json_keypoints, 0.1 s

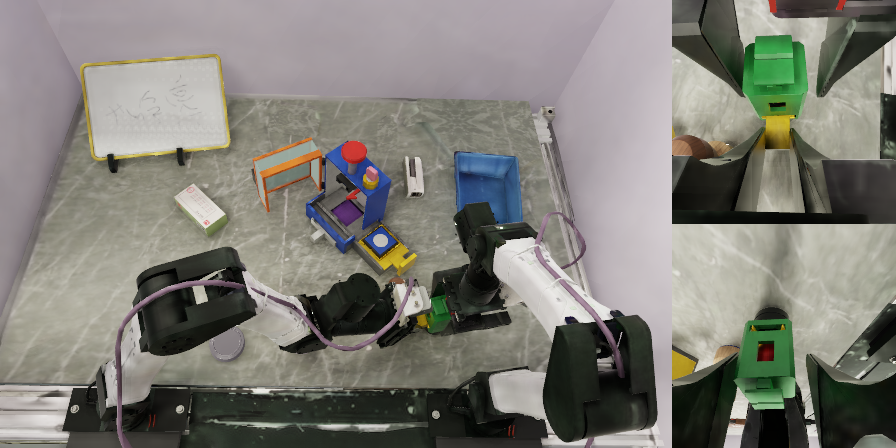R 168 -244 61, -2 -2 -100, -98 -21 3, 63. L 162 -193 41, 20 -92 -33, -98 -21 0, 22. Camera -175 -14 938, 52 -3 -86, 1 -100 4
{"right": {"points": [170.8, -241.6, 180.5, 208.5, -235.4, 59.4, 127.3, -253.1, 61.7]}, "left": {"points": [137.7, -82.3, 81.1, 141.2, -197.3, 41.1, 181.8, -188.6, 41.3]}}

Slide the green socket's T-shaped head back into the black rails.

{"right": {"points": [170.7, -241.7, 180.0, 208.8, -235.5, 58.9, 127.1, -253.3, 61.2]}, "left": {"points": [138.4, -83.7, 83.8, 146.3, -198.1, 45.5, 175.1, -192.4, 45.6]}}
